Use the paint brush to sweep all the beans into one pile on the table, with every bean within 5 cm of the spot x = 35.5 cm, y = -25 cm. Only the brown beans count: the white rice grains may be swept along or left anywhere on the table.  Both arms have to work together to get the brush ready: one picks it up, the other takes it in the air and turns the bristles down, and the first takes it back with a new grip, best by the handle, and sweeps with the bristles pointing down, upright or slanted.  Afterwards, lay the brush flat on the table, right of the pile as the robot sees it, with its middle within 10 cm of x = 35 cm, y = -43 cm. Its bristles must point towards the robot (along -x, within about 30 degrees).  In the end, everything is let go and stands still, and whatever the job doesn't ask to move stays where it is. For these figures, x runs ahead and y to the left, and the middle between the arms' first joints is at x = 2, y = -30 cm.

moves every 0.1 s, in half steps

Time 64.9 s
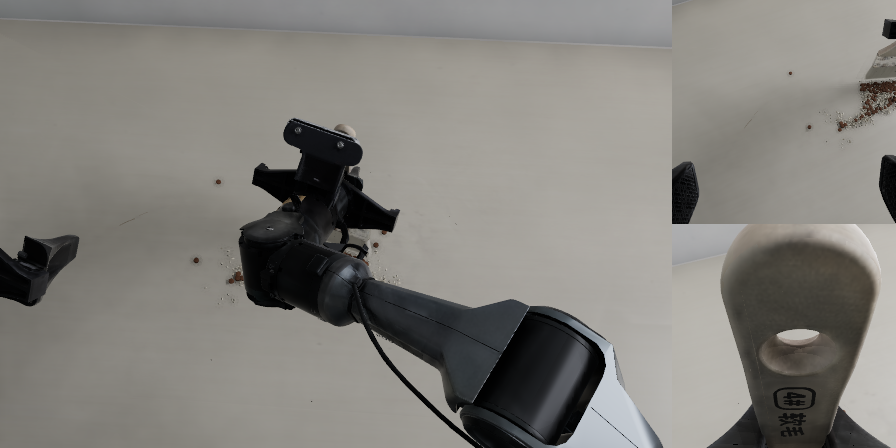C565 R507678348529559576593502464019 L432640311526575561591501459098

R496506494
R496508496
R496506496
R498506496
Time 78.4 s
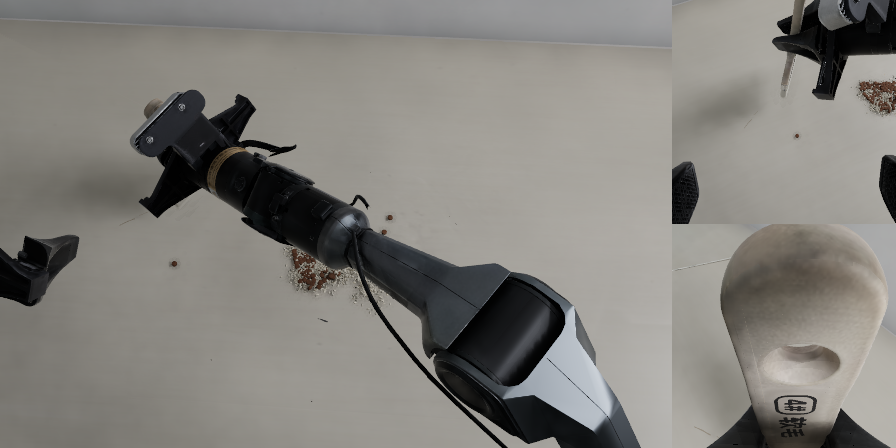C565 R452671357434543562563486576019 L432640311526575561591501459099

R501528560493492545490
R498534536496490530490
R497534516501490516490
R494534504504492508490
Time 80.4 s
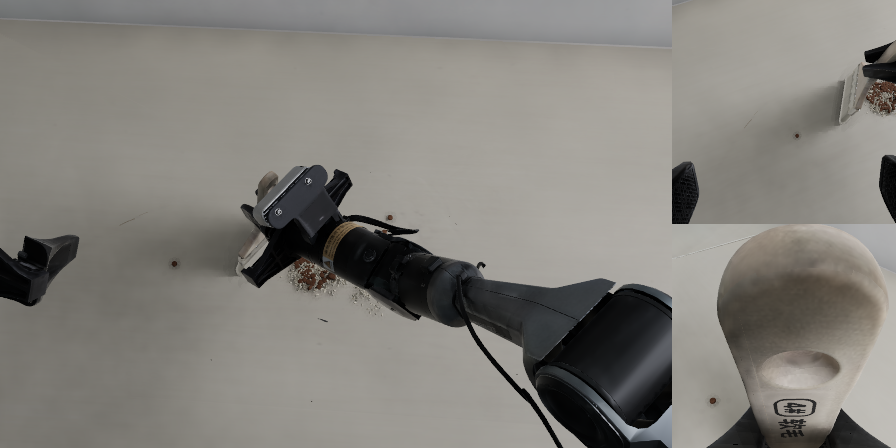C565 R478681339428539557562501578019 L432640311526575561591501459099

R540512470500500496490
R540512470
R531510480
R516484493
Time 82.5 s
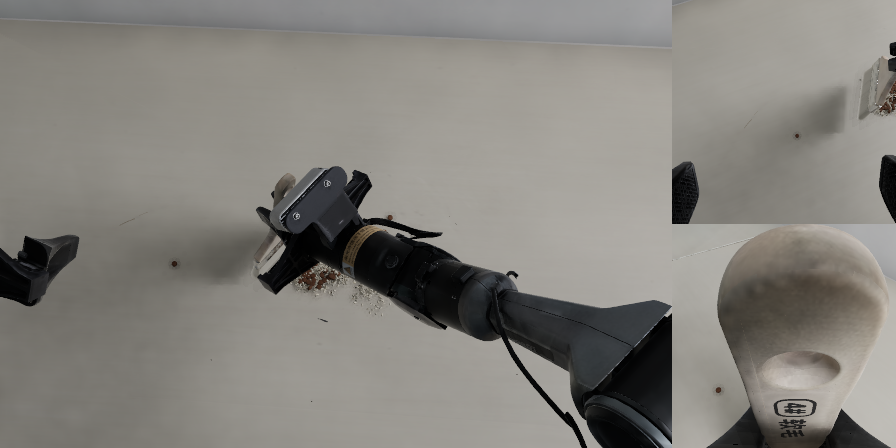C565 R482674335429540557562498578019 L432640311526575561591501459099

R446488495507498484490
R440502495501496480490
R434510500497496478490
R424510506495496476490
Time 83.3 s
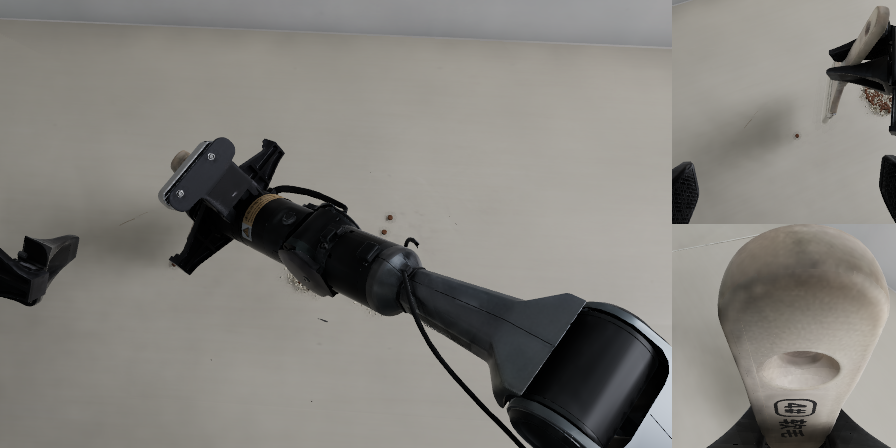C565 R461670339432549555557488581019 L432640311526575561591501459099

R442520501489488485490
R440522499485482487490
R432522504483474489490
R430520502483472491490
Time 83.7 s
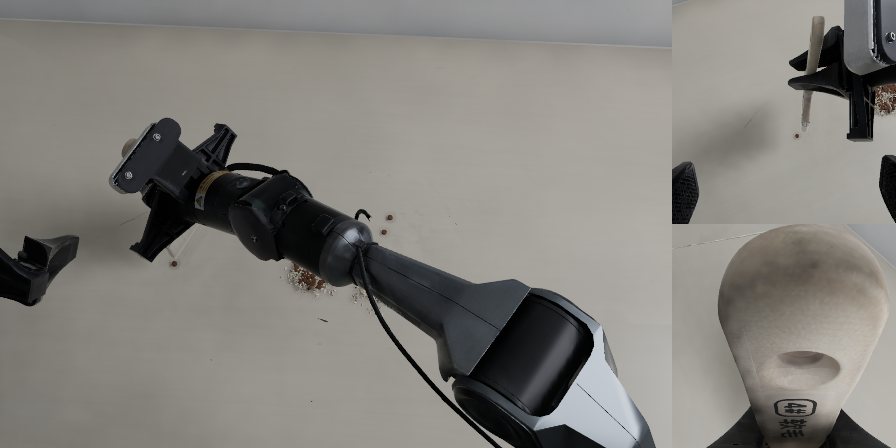C565 R447671341430555545548490587019 L432640311526575561591501459099

R440524503484466497490
R448528505484460503490
R456530503488454509490
R462528496489452515490
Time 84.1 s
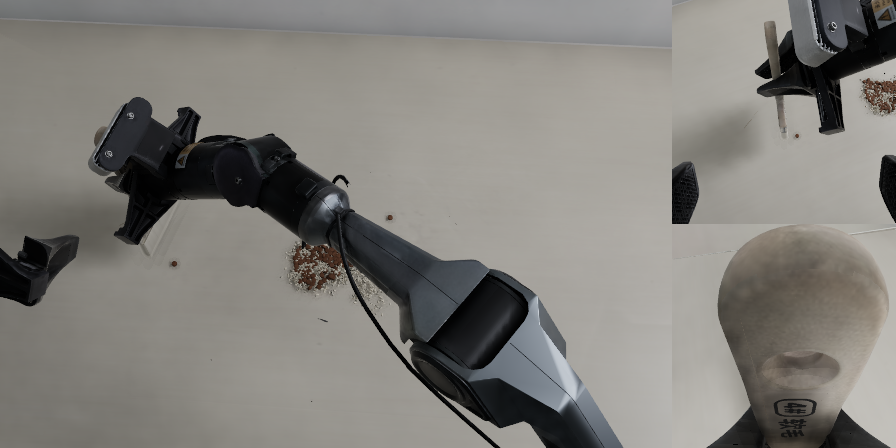C565 R438674344421555527530496595019 L432640311526575561591501459099

R475534489493464510490
R487540485494478504490
R495546484496488500490
R497548484496492500490
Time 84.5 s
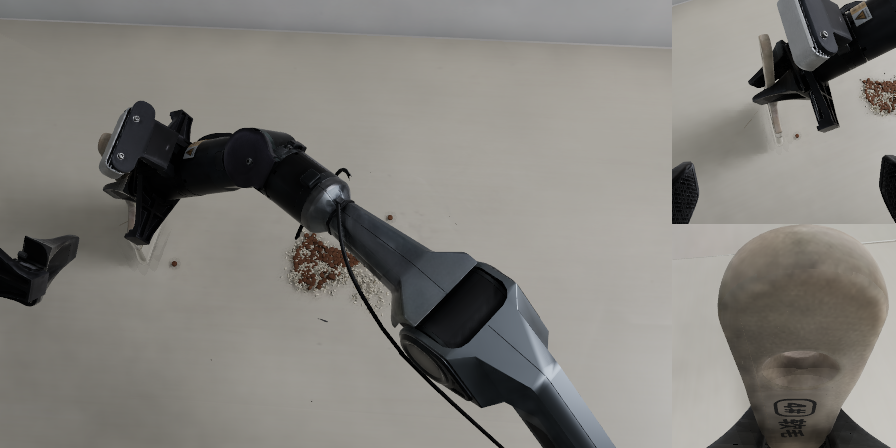C565 R436679343416552517519499598019 L432640311526575561591501459099

R525540485496496498490
R553532487496498496490
R577516488
R587516485498496494490
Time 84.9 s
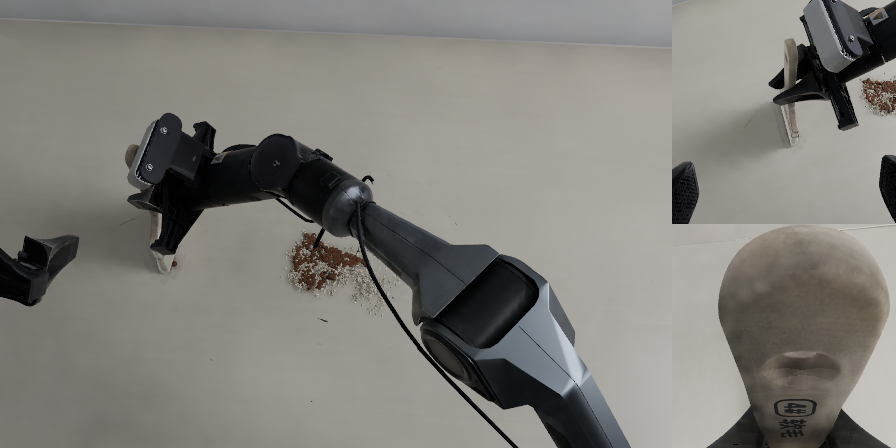C565 R444682342417553517520500598019 L432640311526575561591501459099

R563514488498496496490
R565514486498496496490
R571516482498494496490
R557514481498494496490
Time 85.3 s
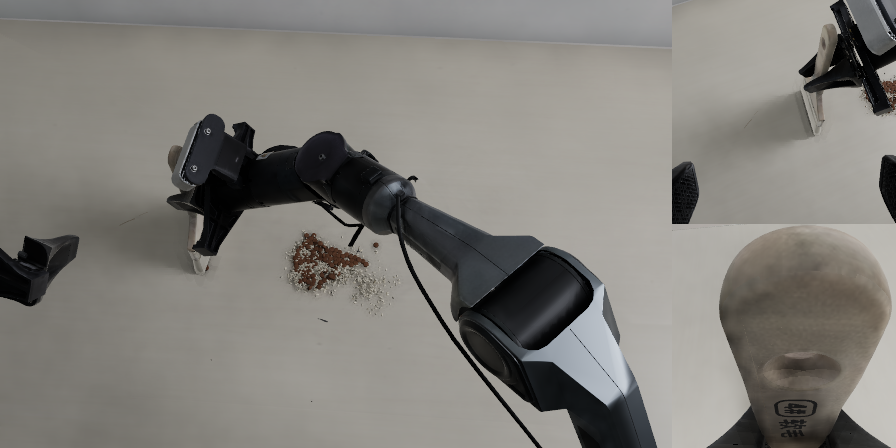C565 R456682342418554518521499598019 L432640311526575561591501459099

R563514482498494496490
R573516480496494496490
R559516477496492496490
R563516476496492496490
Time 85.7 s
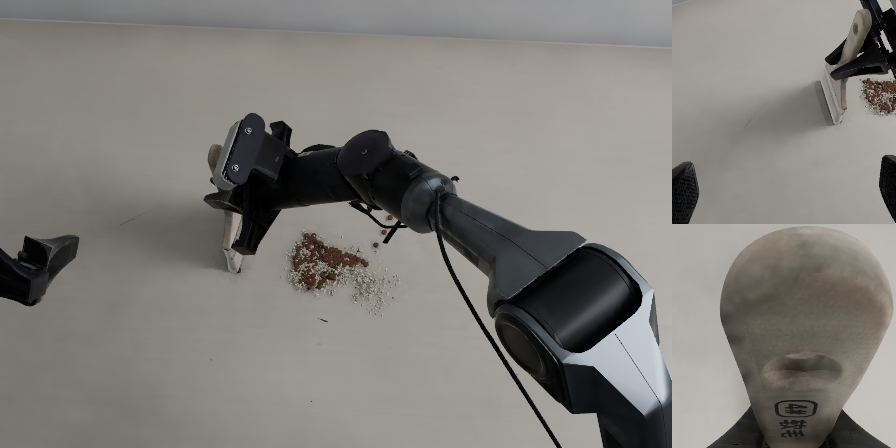C565 R465682342419555519522499598019 L432640311526575561591501459099

R569516474496492496490
R557516473496492498490
R553516475494492498490
R549516475494492498490
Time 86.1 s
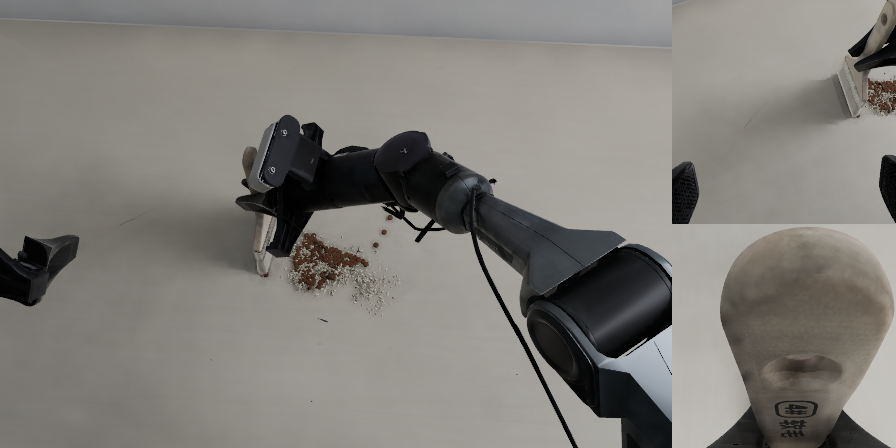C565 R476682342419556519522499598019 L432640311526575561591501459099

R547516473494492498490
R535514476496492498490
R515488477496492498490
R499464478496492500490
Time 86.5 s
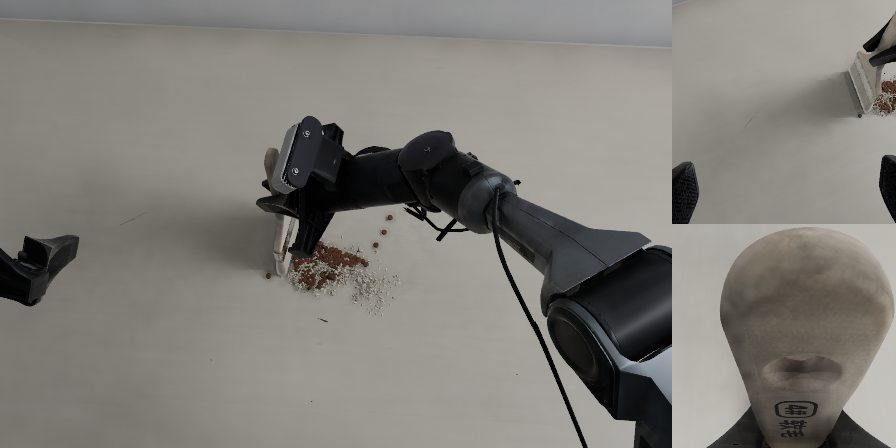C565 R481682341420558519522498598019 L432640311526575561591501459099

R495466478494492500490
R493472480494492502490
R491484478496492504490
R493492478496492504490
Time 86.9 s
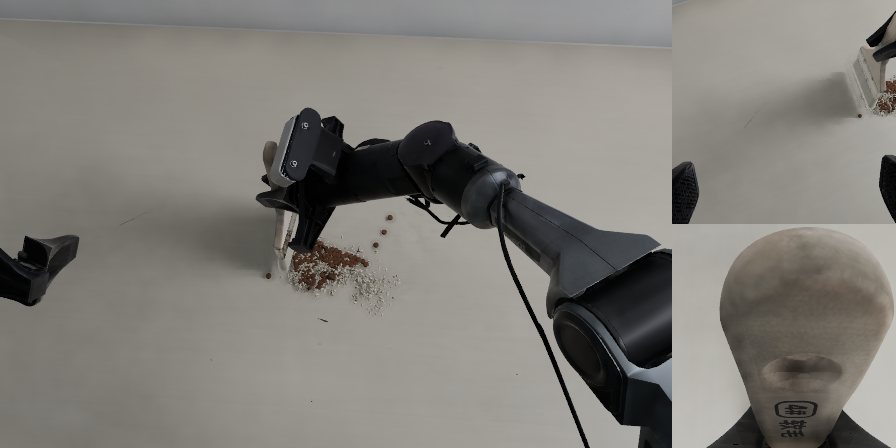C565 R481679341421558518521498598019 L432640311526575561591501459099

R493492478496494504490
R493492478494494504490
R493494482496494502490
R495498486
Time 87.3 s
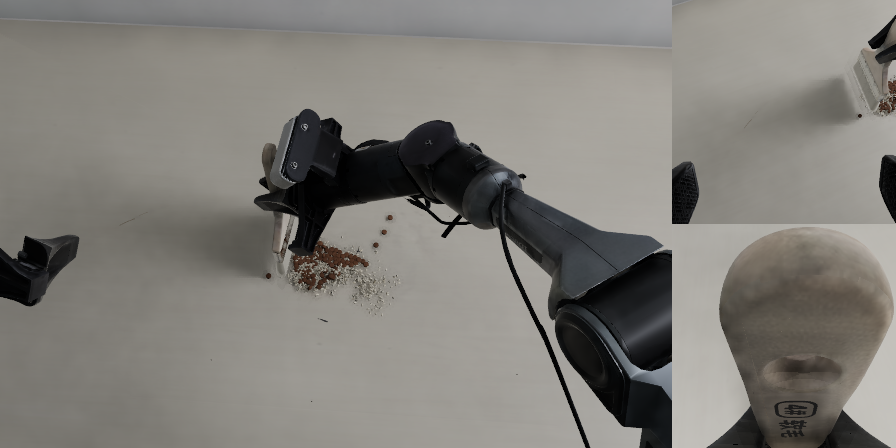C565 R481678339420557516519500598019 L432640311526575561591501459099

R498500494
hold
hold
hold
R480500493505504486490
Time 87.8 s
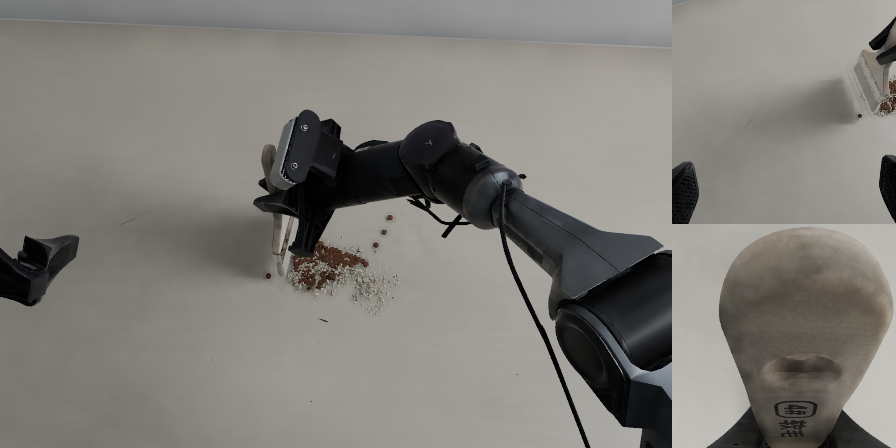C565 R480678339420558515519500598019 L432640311526575561591501459099

R461498486512506471490
R449494483522512465490
R447490487530518462490
R457488492538524472490
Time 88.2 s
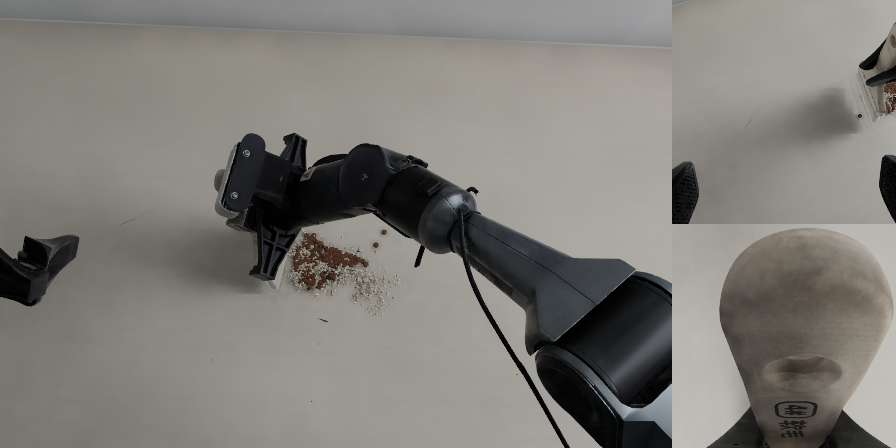C565 R473679333433571523521488597019 L432640311526575561591501459099

R464484494545528479490
R479480491548524499490
R489478487547518515490
R499478486542506532490
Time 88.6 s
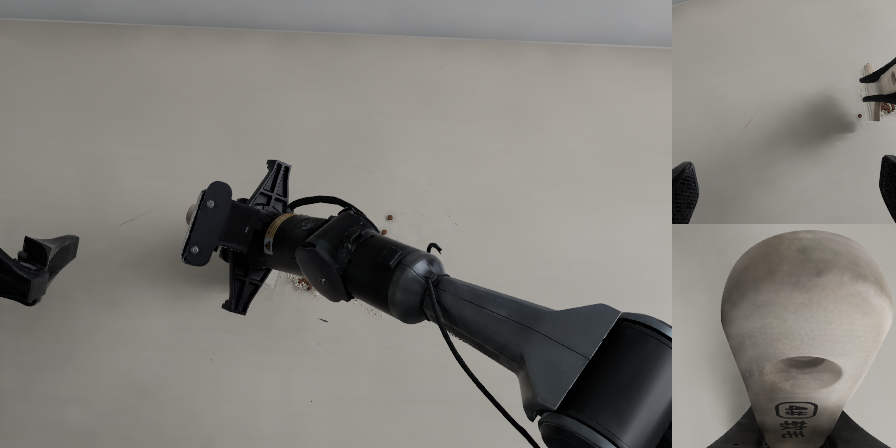C565 R470679328440566545530466589019 L432640311526575561591501459099

R505472488534500542490
R512470499519490547490
R514468507505482550490
R515476521489476547490
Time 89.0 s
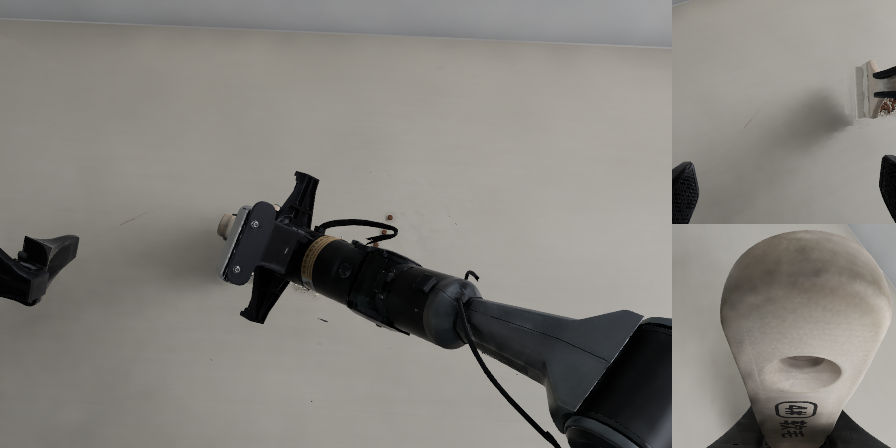C565 R474677329427548549536466587019 L432640311526575561591501459099

R513484525476472541490
R506496528468468532490
R500510528463466522490
R490514527463462510490
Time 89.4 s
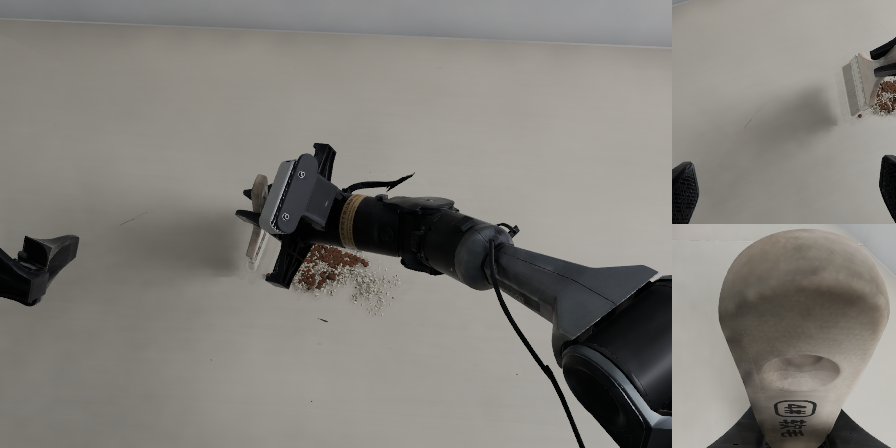C565 R476676336415541532529487595019 L432640311526575561591501459099

R483518523464458502490
R486536509474468499490
R496554494484480499490
R525548485492488500490
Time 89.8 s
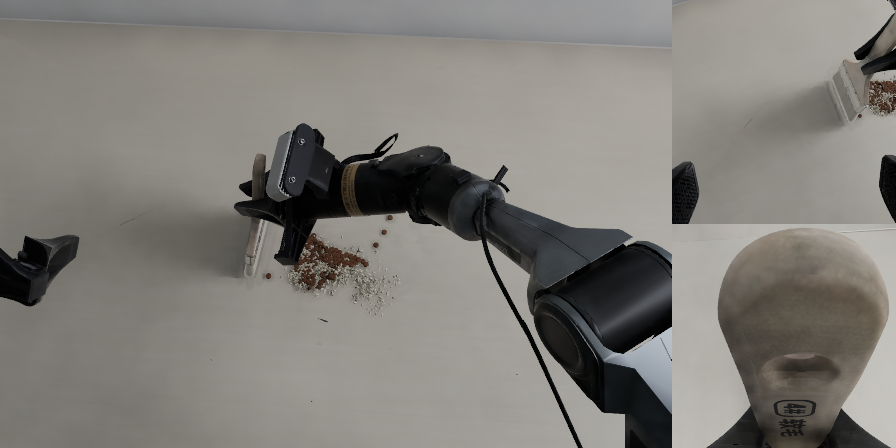C565 R475680338411544515516500599019 L432640311526575561591501459099

R549530483496492500490
R565514484498494502490
R565514486
R555514487
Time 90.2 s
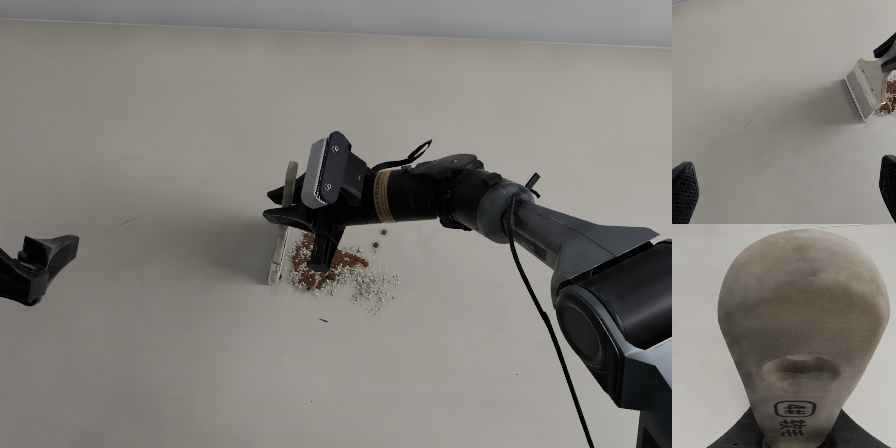C565 R484681337411543514515501599019 L432640311526575561591501459099

R535512488
R515486487
R501460488
R497464490
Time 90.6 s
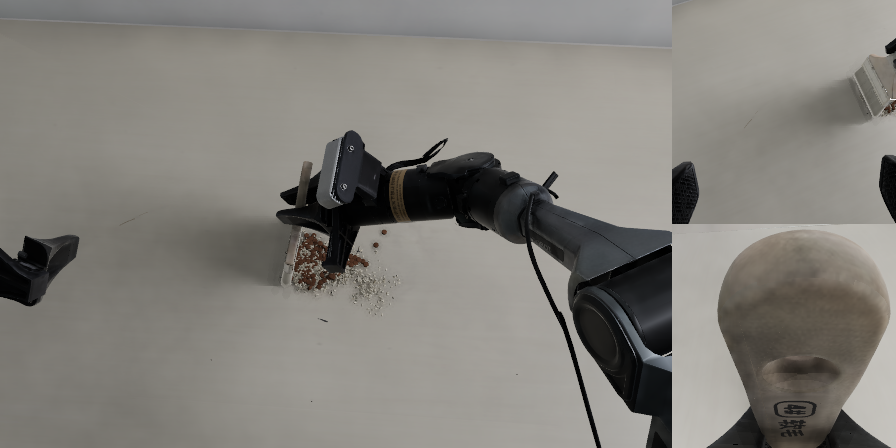C565 R487679336411544513515501599019 L432640311526575561591501459099

R496472494
R496488496
R498494496
R498494496
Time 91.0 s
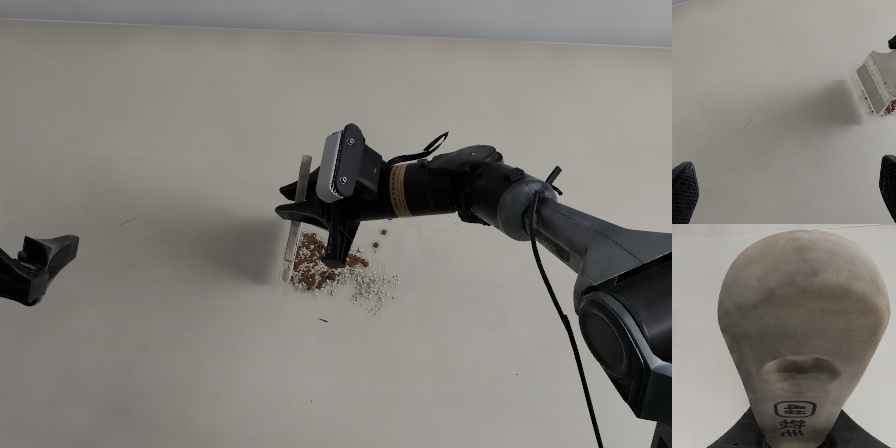C565 R487677336411544513515501599019 L432640311526575561591501459099

R498494496
R496496496
R498496496
R498498496
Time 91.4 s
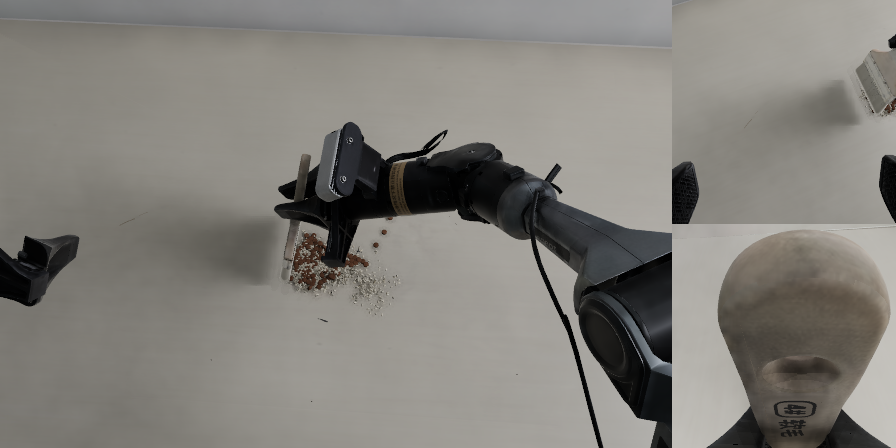C565 R486677336411543512514500599019 L432640311526575561591501459099

R498500496
hold
hold
hold
R509494487510512497490
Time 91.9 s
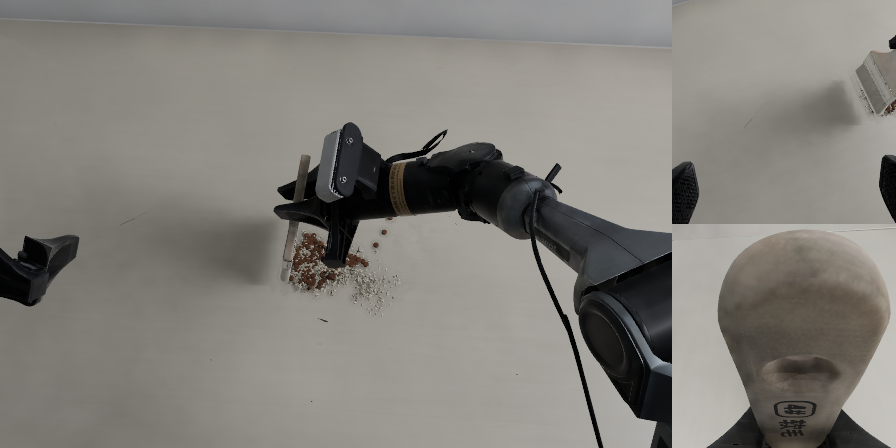C565 R487676336411543512514500599019 L432640311526575561591501459099

R517488475524522497490
R518486469536528492490
R516486469539528488490
R512488473539526480490
